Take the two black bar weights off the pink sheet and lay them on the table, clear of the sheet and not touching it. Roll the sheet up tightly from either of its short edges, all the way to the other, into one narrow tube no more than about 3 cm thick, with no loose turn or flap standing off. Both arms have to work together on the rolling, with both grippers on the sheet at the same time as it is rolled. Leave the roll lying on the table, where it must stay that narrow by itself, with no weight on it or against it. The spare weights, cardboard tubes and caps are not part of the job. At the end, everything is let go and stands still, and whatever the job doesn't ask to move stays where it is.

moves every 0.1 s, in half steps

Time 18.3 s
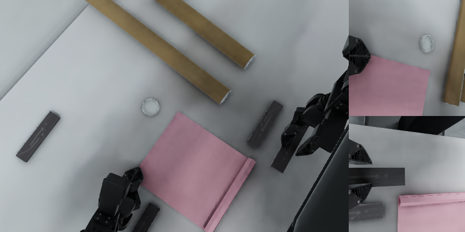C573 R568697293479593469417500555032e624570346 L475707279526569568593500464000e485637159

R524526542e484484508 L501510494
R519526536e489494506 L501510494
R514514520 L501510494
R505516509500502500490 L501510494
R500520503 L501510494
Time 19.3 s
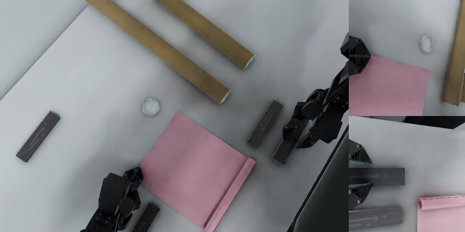C573 R572707299479593469417500556032e626575345 L475707279526569568593500464000e485637159

R497516503501502502490 L501510494
R498510501 L501510494
L501510494
R498500504 L501510494
R498500504 L502510493
R498500504 L502510493
L501510494
L501510494
L502510493
L502510493
L501510494
L501510494
L502510493
L502510493
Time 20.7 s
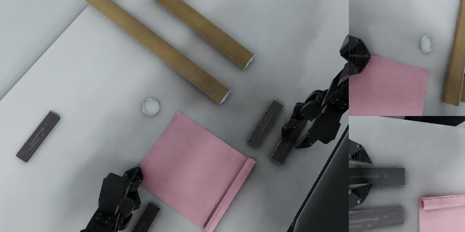C573 R572708299479593470418500557032e628577344 L475707279526569568593500464000e485637159

R500500500500500500514 L501510494
R500500500500500500514 L501510494
R500500500500500500512 L502510493
R500500500500500500505 L502510493
L501510494
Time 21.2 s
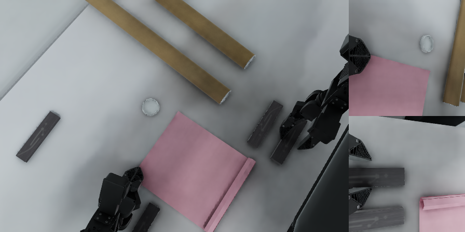C573 R572708299479593470418500557044e627576344 L475707279526569568593500464000e485637159

L501510494
L502510493
L502510493
R500478500 L502510493
R500456500 L501510494
R483460473502498509460 L502510493
R467478450505498519460 L502510493
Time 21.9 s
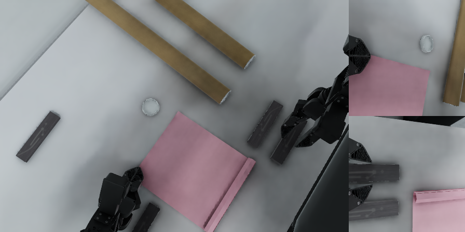C573 R569702298474592472418493556025e624571346 L475707279526569568593500464000e485637159

R481490454500498513465 L502510493
R484490451499500508485 L502510493
R469488446503498513500 L502510493
R459484430501500517500 L502510493
R462490431503500516500 L502510493
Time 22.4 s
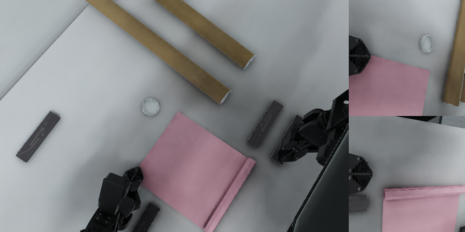C573 R560699286462589476418480554000e632582340 L475707279526569568593500464000e485637159

R462496428501500514500 L502510493
R462496425499502514500 L502510493
R463506429501502514500 L502510493
R464514431501500514500 L502510493
R466520433500502513500 L502510493
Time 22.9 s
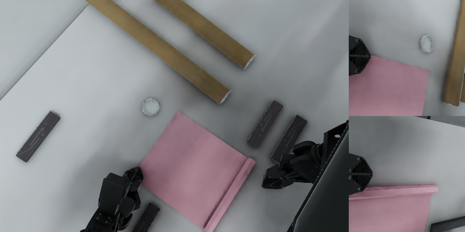C573 R550700270450584479422466552000e644602322 L475707279526569568593500464000e485637159

R463520439501500514500 L502510493
R469518446501500514500 L501510494
R475516456503500513500 L502510493
R483510467500500510500 L502510493
R486508473502498512500 L502510493
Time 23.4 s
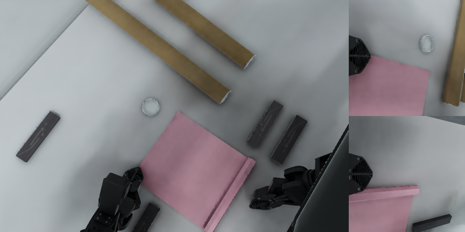C573 R543704260440577480426455551000e646613310 L475707279526569568593500464000e485637159

R486508480503498513500 L502510493
R489508478502500512500 L502510493
R492506484502500509500 L502510493
R496510488 L502510493
R499514496 L502510493
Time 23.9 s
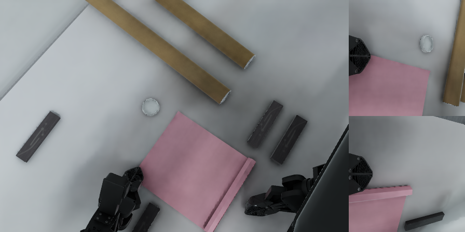C573 R540706257434573481430449549000e646616307 L475707279526569568593500464000e485637159

R500508497 L502510493
R500508497 L502510493
R500512497 L502510493
R502512499 L502510493
R506512501 L502510493
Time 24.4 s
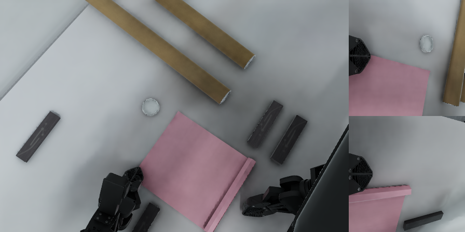C573 R539707256433572481431448550000e645617306 L475707279526569568593500464000e485637159

R508512501 L502510493
R510512500 L502510493
R511512501 L502510493
R511512501 L502510493
R511512501 L502510493
R511512501 L502510493
R511512501 L502510493
R511512501 L502510493
R511512501 L502510493
R511512501 L502510493
R511512501 L502510493
R511512501 L502510493
R504502505 L502510493
R498494510 L502510493
R493494513 L502510493
R486492511 L502510493
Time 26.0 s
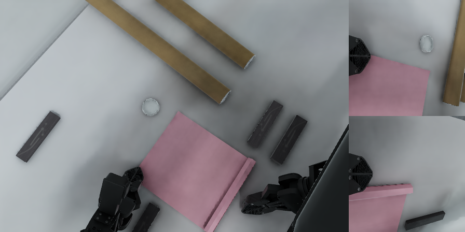C573 R538706258434573481429449549000e645617307 L475707280526569568593500464000e485637159

R477490516 L502510493
R466486522 L502510493
R459484529 L502510493
R459482529 L502510493
R459482529 L502510493
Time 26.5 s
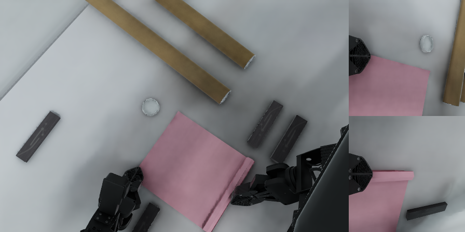C573 R531704263435573481429450549000e642619309 L475707280526569568593500464000e485637159

R457482527 L502510493
R457482527 L502510493
R459482529 L502510493
R492486506 L502510493
R525490483 L502510493
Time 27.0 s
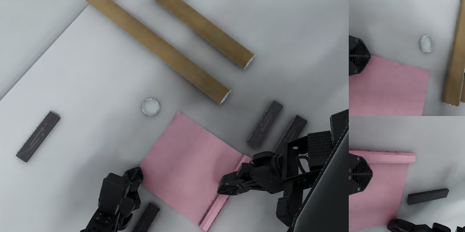C573 R525700268433572482430448549000e640621310 L475707280526569568593500464000e485637159

R552508460 L502510493
R560520454 L502510493
R552534463 L502510493
R540540470 L502510493
R514524489 L502510493
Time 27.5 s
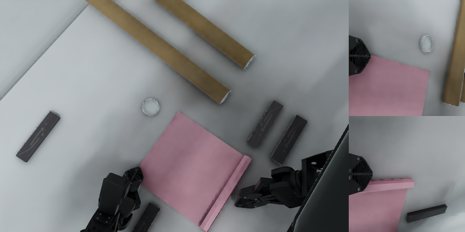C573 R535706261434573482430448549000e643618308 L475707280526569568593500464000e485637159

R496506498 L502510493
R476492512 L502510493
R462484523 L502510493
R456480528 L502510493
R457482530 L502510493
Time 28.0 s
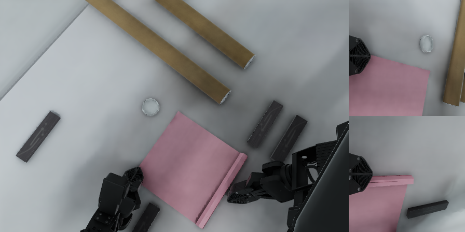C573 R529704264435573481429450549000e641620309 L475707280526569568593500464000e485637159

R457482530 L502510493
R457482530 L502510493
R457482530 L502510493
R457482530 L502510493
R489484506 L502510493
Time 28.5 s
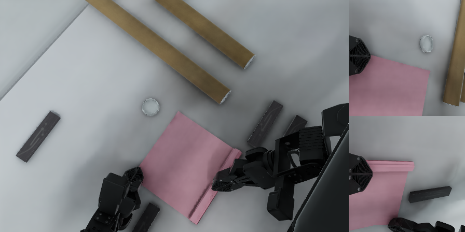C573 R520700271434573482430449549000e638623311 L475707280526569568593500464000e485637159

R523488481 L502510493
R554508459 L502510493
R562520452 L502510493
R545518466e520486484 L502510493
R531526475e512496483 L502510493
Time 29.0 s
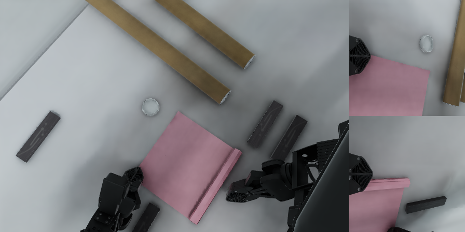C573 R529702264434573481430449549000e642620309 L475707280526569568593500464000e485637159

R525536483 L502510493
R514526491 L502510493
R499508498 L502510493
R476492512 L502510493
R461484524 L502510493
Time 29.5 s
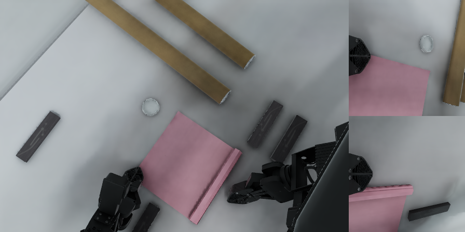C573 R529706264435573481429450549000e642621308 L475707280526569568593500464000e485637159

R454480529 L502510493
R456480531 L502510493
R456480531 L502510493
R453480531 L502510493
R454480529 L502510493
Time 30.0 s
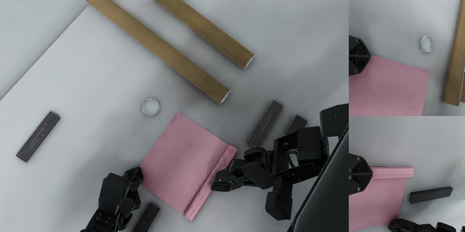C573 R519702271435573481429450549000e638624310 L475707280526569568593500464000e485637159

R456480531 L502510493
R489486506 L502510493
R523490484 L502510493
R548504464 L502510493
R548512464 L502510493
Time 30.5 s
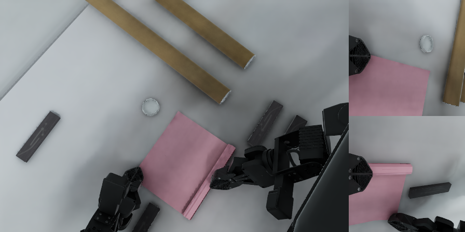C573 R520700271433572482430448549000e638623310 L475707280526569568593500464000e485637159

R540514467 L502510493
R533512473 L502510493
R522508482 L502510493
R515512487 L502510493
R512516490 L502510493
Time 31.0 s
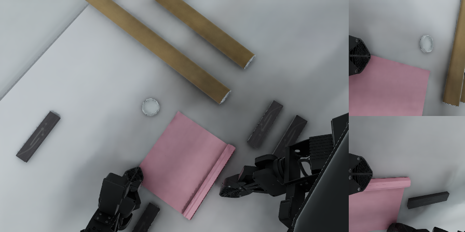C573 R525702267434573482430448549000e641621309 L475707280526569568593500464000e485637159

R512518490 L502510493
R510514490 L502510493
R510512490 L502510493
R511514488 L502510493
R510512490 L502510493
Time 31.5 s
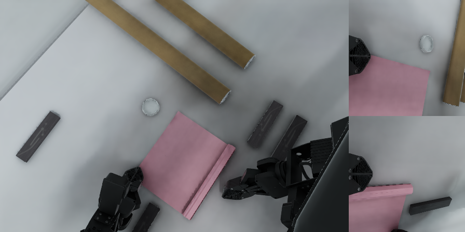C573 R527706266434573482430448549000e641621308 L475707280526569568593500464000e485637159

R506508492 L502510493
R504502492 L502510493
R502500493 L502510493
R503500495 L502510493
R502500496 L502510493
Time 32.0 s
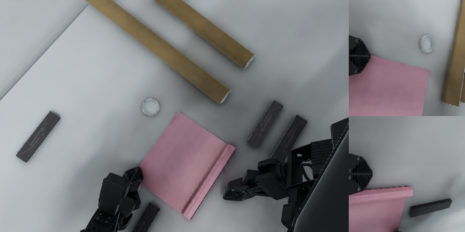C573 R528706265434573482430449549000e641622308 L475707280526569568593500464000e485637159

R502500496 L502510493
L502510493
L502510493
L502510493
L502510493
L502510493
L502510493
L502510493
R494498505 L502510493
R486496509 L502510493
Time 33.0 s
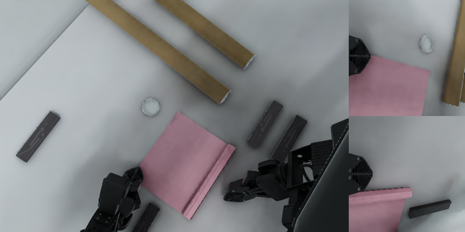C573 R528706265434573481429449549000e641622308 L475707280526569568593500464000e485637159

R471490521 L502510493
R458484531 L502510493
R451480538 L502510493
R451480538 L502510493
R451480538 L502510493
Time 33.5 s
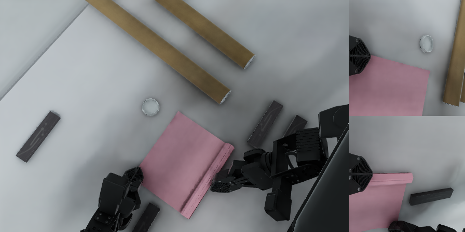C573 R519703271435573481429450550000e637625309 L475707280526569568593500464000e485637159

R451480538 L502510493
R452480536 L502510493
R452480536 L502510493
R486484511 L502510493
R520490489 L502510493
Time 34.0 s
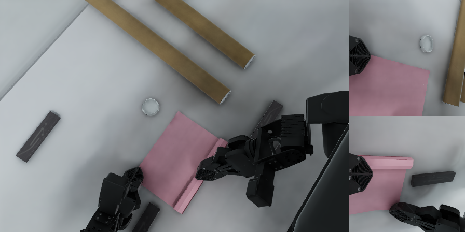C573 R512699276434573482430449550000e634628310 L475707280526569568593500464000e485637159

R552508465 L502510493
R561518458 L502510493
R549518465 L502510493
R535528474 L502510493
R526542481 L502510493
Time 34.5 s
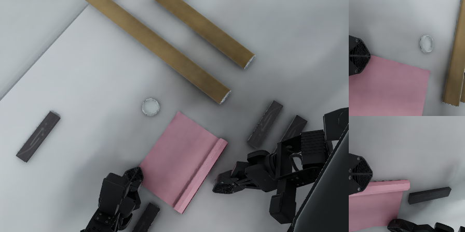C573 R522703269434572482430448550000e639624309 L475707280526569568593500464000e485637159

R513532494 L502510493
R495508504 L502510493
R472492520 L502510493
R458484531 L502510493
R449478539 L502510493
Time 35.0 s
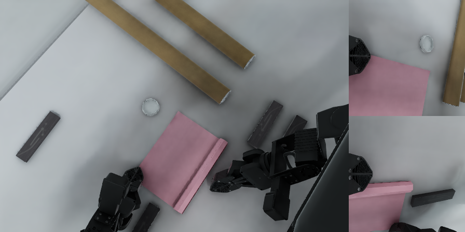C573 R519705271435573481429450550000e637626309 L475707280526569568593500464000e485637159

R449480539 L502510493
R449480539 L502510493
R449480539 L502510493
R449480539 L502510493
R449480539 L502510493
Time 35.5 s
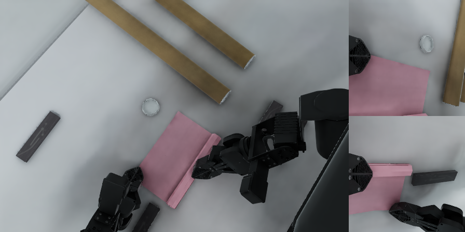C573 R508700278435573480429450550000e632629311 L475707280526569568593500464000e485637159

R487486516 L502510493
R522492489 L502510493
R552506465 L502510493
R560516456 L502510493
R552518465 L502510493
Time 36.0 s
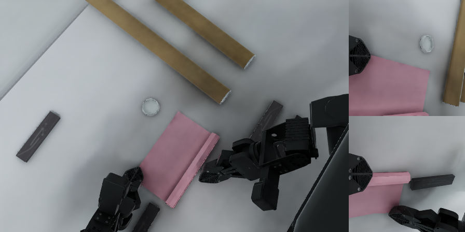C573 R514700275434573482430448550000e635627310 L475707280526569568593500464000e485637159

R538532474 L502510493
R529544482 L502510493
R513534494 L502510493
R495510504 L502510493
R471490518 L502510493
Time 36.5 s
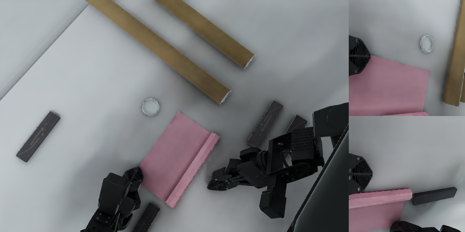C573 R518706272435573481429450550000e636627309 L475707280526569568593500464000e485637159

R457484533 L502510493
R446480541 L502510493
R446478541 L502510493
R451480538 L502510493
R458484534 L502510493
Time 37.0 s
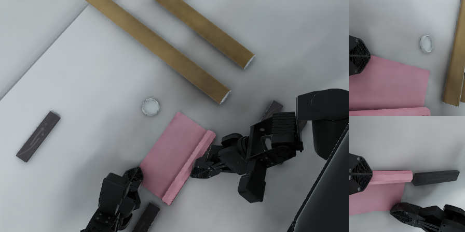C573 R507702279435573481429450550000e630630311 L475707280526569568593500464000e485637159

R466488528 L502510493
R480492519 L502510493
R485494517 L502510493
R484496515 L502510493
R481494518 L502510493
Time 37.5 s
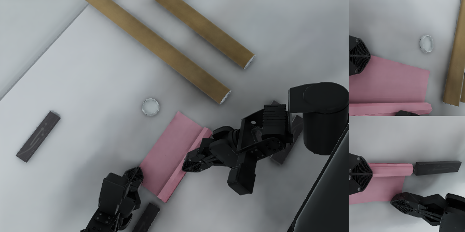C573 R503700282434573481429449549000e627632312 L475707280526569568593500464000e485637159

R484494515 L502510493
R486496514 L502510493
R486496514 L502510493
R484496515 L502510493
R490496513 L502510493
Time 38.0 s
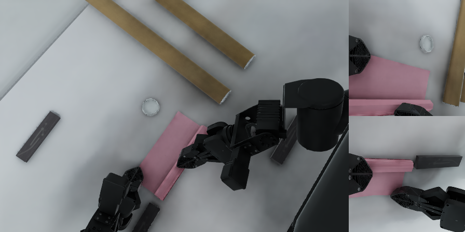C573 R500699284434573481429449549000e625633312 L475707280526569568593500464000e485637159

R495498509 L502510493
R498500507 L502510493
R499500506 L502510493
R499500506 L502510493
R498500504 L502510493
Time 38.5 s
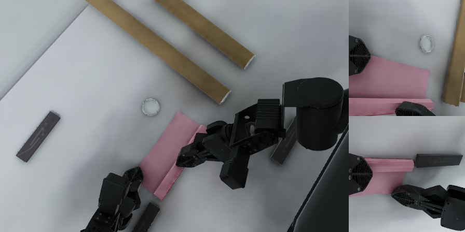C573 R499699285434573481430449550000e625633312 L475707280526569568593500464000e485637159

R498500504 L502510493
L502510493
L502510493
L502510493
L502510493
L502510493
L502510493
L502510493
R518500488 L502510493
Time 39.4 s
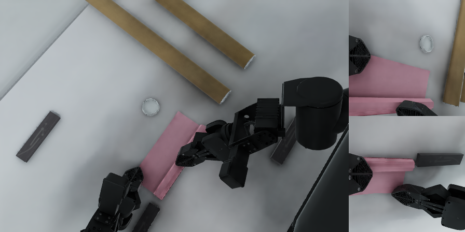C573 R499699285434573482430449549000e626633312 L475707280526569568593500464000e485637159

R537498475 L502510493
R554504459 L502510493
R562512449 L502510493
R565518447 L502510493
R551534458 L502510493
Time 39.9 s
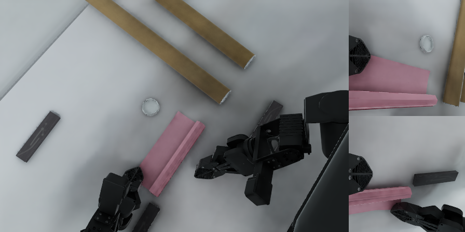C573 R511701277434573482430448549000e633628311 L475707280526569568593500464000e485637159

R537548470 L502510493
R514532489 L502510493
R497508497 L502510493
R472490513 L502510493
R456484525 L502510493
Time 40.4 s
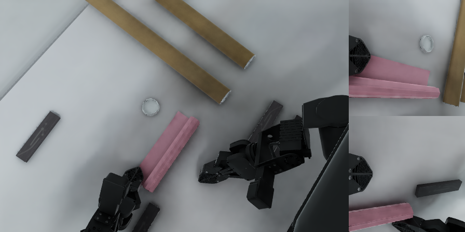C573 R512706276435574481429450550000e632629310 L475707280526569568593500464000e485637159

R447478533 L502510493
R450478533 L502510493
R454480532 L502510493
R460482527 L502510493
R466486522 L502510493
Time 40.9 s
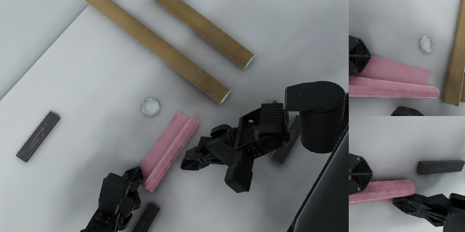C573 R501702284435573481429450549000e626633312 L475707280526569568593500464000e485637159

R480490514 L502510493
R485492510 L502510493
R483492511 L502510493
R482492512 L502510493
R483492511 L502510493
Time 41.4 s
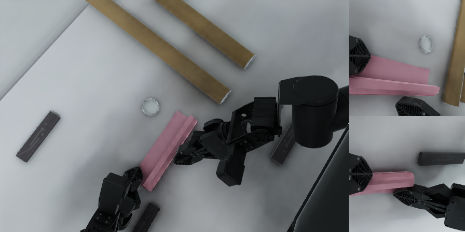C573 R498700286434573481429449549000e623634313 L475707280526569568593500464000e485637159

R485494507 L502510493
R485494507 L502510493
R486494509 L502510493
R491496505 L502510493
R496498501 L502510493
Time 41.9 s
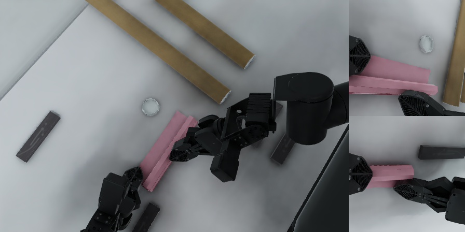C573 R495699288434573481430449549000e622635313 L475707280526569568593500464000e485637159

L502510493
L502510493
L502510493
L502510493
L502510493
L502510493
L502510493
L502510493
L502510493
L502510493
L502510493
L502510493
R501488502501502486540 L501496492
R503478500500504472540 L500484490
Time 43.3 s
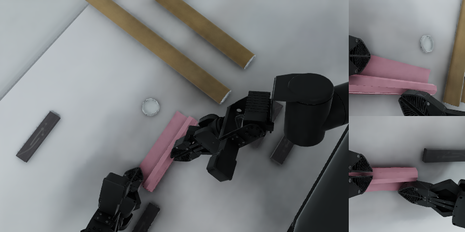C573 R497699289441579483426456550016e619636313 L475707279526570567593500464000e485637159

R492462506497504471540 L498470491
R495468517497504471535 L497458497
R498478533500504472524 L500456497503500500514
R499488534500504472514 L505460496503500500512
R497494525502502483505 L503474497501500502511
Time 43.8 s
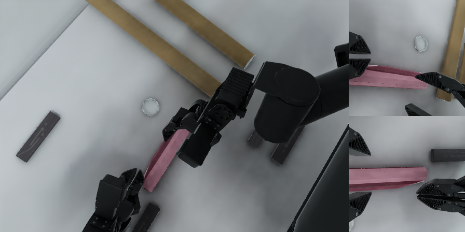C573 R498695294464592483419478554060e604640317 L476699277526570567593500464010e484634156

R495496519500502484500 L505478496
R505504516498504478500 L509478495
R496498521500504482500 L511476494
R496498511501500489500 L507484496
R496498508501500492500 L506490498
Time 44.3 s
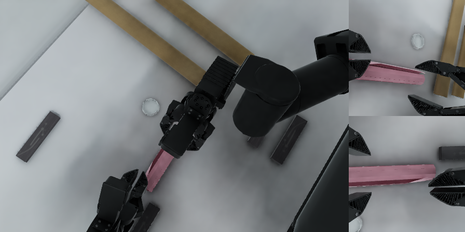C573 R499695298478596483417491556061e594639321 L477696276525570567593500464012e485633154

R502500506501502489500 L509490495
R500500510500502487500 L511488494
R499500508500502487500e462484526 L511490494
R500500510500502487500e461478532 L512490496
R499498508502500493500 L507492496
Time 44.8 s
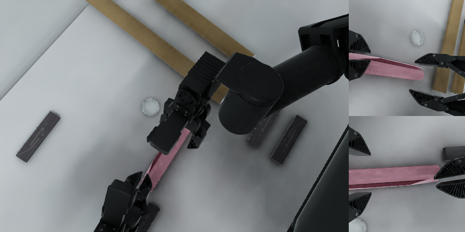C573 R500696299488598483418500557061e586637325 L480694274525570567593500464012e485632152

R498498507 L503494500
L498496501
L498496501
L500496503
L500496503
L500496503
L498496501
hold
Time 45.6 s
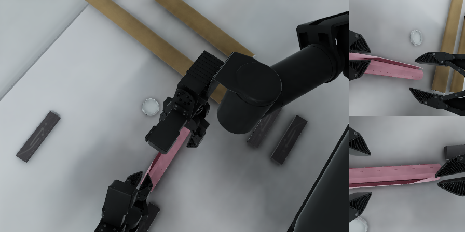C573 R500695299488598483418500557061e586637326 L480694274525570567594500465012e486632152

hold
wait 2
R502526499500494500495 L508510506
R503552497500488500495 L513522513
R506562498499494498500 L516528513
R504556499 L515528509
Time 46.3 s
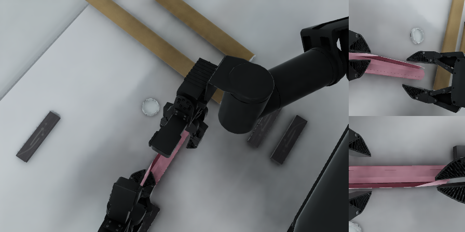C573 R500705300489598483415499553057e588638324 L482697276525570567593500464012e486633153

R502544496 L512524506
R503534495 L511522501
R502518496 L509518498500500497500
R501506494 L510518497
R497498497498498501481 L506510498
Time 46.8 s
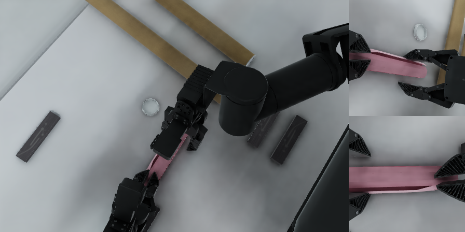C573 R500710300489598483415500553055e589639322 L484701276526569567593500464012e488635154

R497494497498498501481 L503500500
R499494498500500500475 L500492500
R502498499500500500483 L501486502
R500498497500500500486 L498484501
R500500497500500500492 L500482500
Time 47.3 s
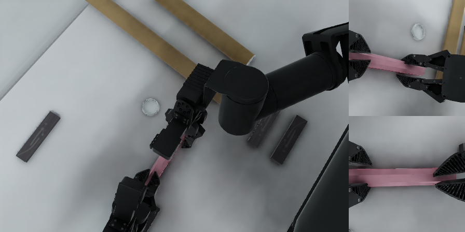C573 R500709300489598483415500553027e588639322 L484699276526569567593499464012e488634154

R500500497500500500495 L499490498
hold
R500502497498500501511 L500512497
R500502497498500501511 L500522497
R502504499499500498515e497496505 L502524499
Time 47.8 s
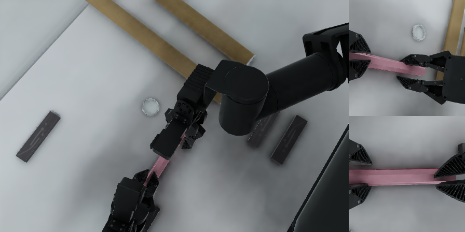C573 R500709299489598482415500553034e589639322 L483700276526569567593500464012e487634154

R502502499499500498509e497496505 L503520500
R501502502500500500506 L501510502
L500506500
R501500502500500500486 L501494502
R501498502500500500486 L503486500
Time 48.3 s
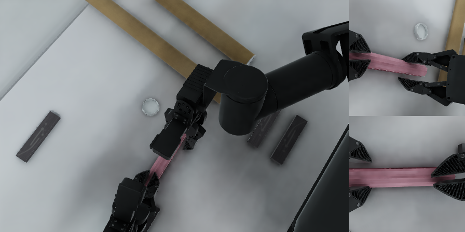C573 R500709299489598482415500553035e588639323 L484701276526569567593499464012e488635154

R501498502500500500485 L501478502
R501500502500500500491 L499480498
R500500500500500500495 L499490498
L500500497
R498502501502500499511 L502514499
